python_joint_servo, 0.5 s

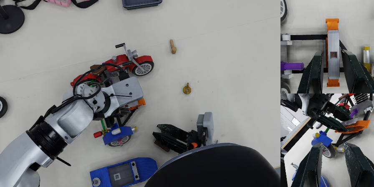R joints 26 -14 13 -30 40 18 31, 191 -25 73, 68 73 -3, 55 -54 -63, 28. L joints -65 48 -63 -9 -31 48 -43, 280 33 42, 6 -49 -87, -100 -5 -4, 24. Camera 76 54 684, 33 -10 -94, -28 -96 0
right.servo_j([0.455, -0.250, 0.221, -0.524, 0.691, 0.321, 0.533])
right.gripper.move(0.028)
left.servo_j([-1.143, 0.843, -1.093, -0.151, -0.535, 0.833, -0.752])
left.gripper.move(0.024)

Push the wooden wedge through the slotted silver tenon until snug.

right.servo_j([0.292, -0.379, 0.096, -0.596, 0.710, 0.514, 0.399])
left.servo_j([-1.185, 0.949, -1.050, -0.223, -0.577, 0.856, -0.823])
